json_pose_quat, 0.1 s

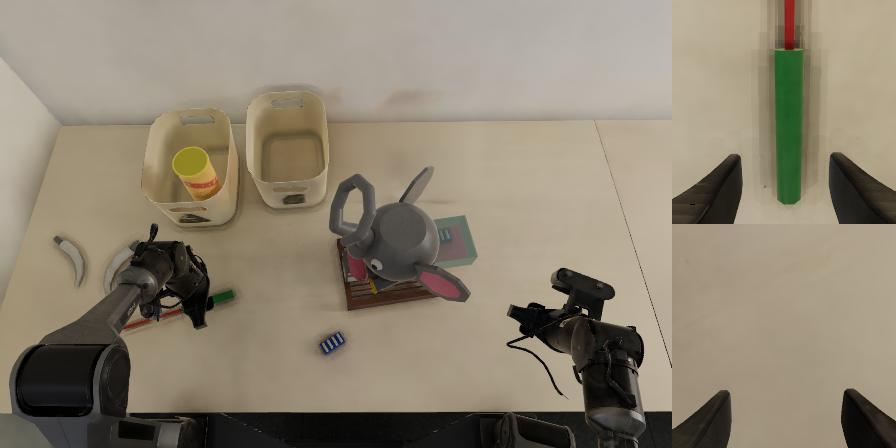R 177 -344 161, 30 -14 -94, -40 -92 0, 57. L 259 289 59, 0 -1 -100, 95 31 0, 46. Camera 21 8 915, 42 1 -91, 0 -100 -1
{"right": {"position": [0.177, -0.344, 0.161], "rotation": [0.037, 0.964, -0.202, 0.166], "gripper": 0.057}, "left": {"position": [0.259, 0.289, 0.059], "rotation": [0.002, 0.588, 0.809, -0.004], "gripper": 0.046}}

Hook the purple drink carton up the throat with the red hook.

{"right": {"rotation": [0.038, 0.964, -0.202, 0.166], "gripper": 0.056}, "left": {"position": [0.260, 0.291, 0.041], "gripper": 0.040}}
